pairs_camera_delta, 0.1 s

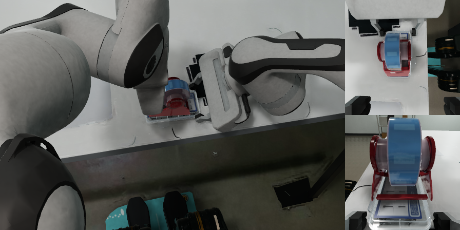R 59 -33 1034, -77 41 50, -15 -87 48, 77. L -52 -66 894, -2 48 88, 15 87 -47, 77. Camera 905, 0 -49 -87

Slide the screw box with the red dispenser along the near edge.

R: position x=+0 y=+0 z=+0 rotation rx=+0.1 ry=+0.0 rz=+0.0 grip=+1 | L: position x=-5 y=+12 z=-13 rotation rx=-0.5 ry=+0.4 rz=-1.0 grip=+1
